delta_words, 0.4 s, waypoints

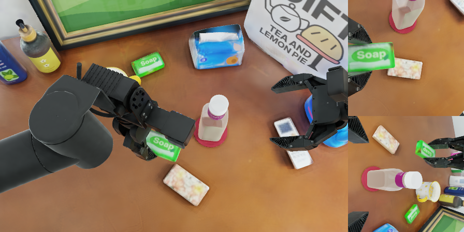R 196 699 242, -76 65 9, 12 0 99, 108. L -38 728 182, 23 96 -12, -46 0 -89, 47. Camera 878, 0 95 32, 100 0 0

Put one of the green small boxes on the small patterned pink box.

R right 0 tipaway 0 close 1 L right 54 down 72 near 57 cw 13 close 17
